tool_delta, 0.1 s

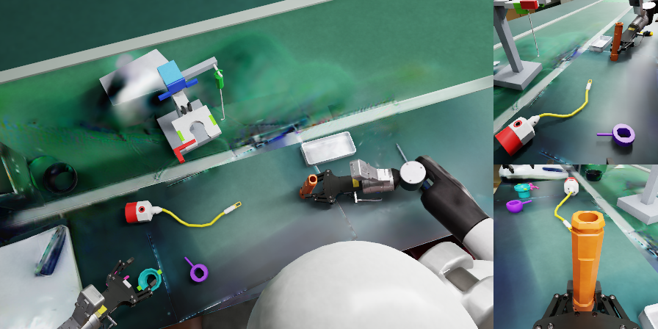R 168 1014 274, -95 31 -4, -4 -1 100, 26. L -252 961 53, 56 50 66, 75 4 -66, 69. Camera 1059, 0 95 32, 100 0 0

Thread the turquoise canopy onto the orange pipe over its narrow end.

R500500500500500500474 L482501491496496501501
